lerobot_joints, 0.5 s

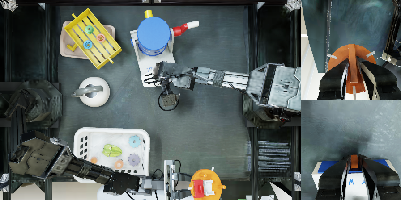R joints -15 27 4 0 59 -117, 111 -33 22, 0 0 -100, -24 97 0, 12. L joints -33 38 -5 136 61 21, -240 -139 255, 10 -95 28, 97 3 -26, 12. Camera 8 16 870, 1 -1 -100, 0 -100 1
{"right_j1.pos": -14.7, "right_j2.pos": 26.6, "right_j3.pos": 3.6, "right_j4.pos": 0.0, "right_j5.pos": 58.6, "right_j6.pos": -117.5, "right_grip.pos": 20, "left_j1.pos": -32.6, "left_j2.pos": 38.3, "left_j3.pos": -4.9, "left_j4.pos": 135.9, "left_j5.pos": 61.4, "left_j6.pos": 21.3, "left_grip.pos": 20}

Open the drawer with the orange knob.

{"right_j1.pos": -8.9, "right_j2.pos": 23.2, "right_j3.pos": 9.1, "right_j4.pos": -0.1, "right_j5.pos": 56.5, "right_j6.pos": -111.6, "right_grip.pos": 0, "left_j1.pos": -32.6, "left_j2.pos": 38.3, "left_j3.pos": -4.9, "left_j4.pos": 135.9, "left_j5.pos": 61.4, "left_j6.pos": 21.3, "left_grip.pos": 0}
